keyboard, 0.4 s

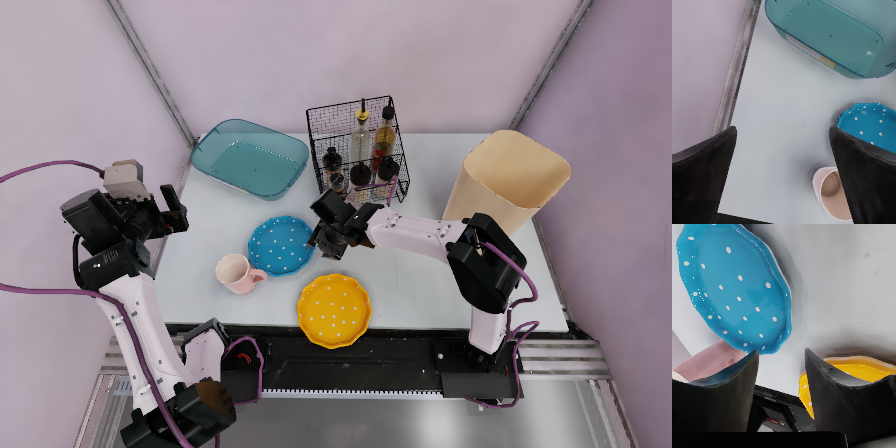R -70 767 384, -39 85 35, 81 50 -32, 42. L -396 576 383, -13 43 89, 99 0 14, 85. Camera 849, -2 86 51, 100 3 0

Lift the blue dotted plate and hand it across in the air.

R> f1 x1
